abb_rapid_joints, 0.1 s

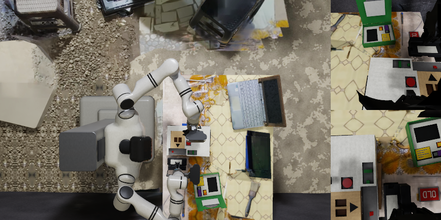R joints 72 68 -118 -111 -81 -102 265, 247 -144 113, 0 0 -100, -3 -100 0, 22. L joints -67 -68 124 93 75 71 -149, 319 22 119, 0 -50 -87, -100 0 0, 0. Camera 201 215 1998, -1 -3 -100, 100 0 -1
T_ROB_R: MoveAbsJ [71.6,67.5,-117.6,-110.5,-80.5,-101.8,264.6], vmax, fine, tool0;
T_ROB_R: g_MoveTo 21.8;
T_ROB_L: MoveAbsJ [-66.5,-67.8,123.7,93.1,74.7,70.7,-149.1], vmax, fine, tool0;
T_ROB_L: g_MoveTo 0.0;

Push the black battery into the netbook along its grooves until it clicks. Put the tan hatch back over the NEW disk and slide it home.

T_ROB_R: MoveAbsJ [73.1,69.0,-118.3,-109.8,-80.9,-101.6,266.2], vmax, fine, tool0;
T_ROB_R: g_MoveTo 7.1;
T_ROB_L: MoveAbsJ [-66.5,-69.4,124.9,93.0,76.2,69.4,-149.6], vmax, fine, tool0;
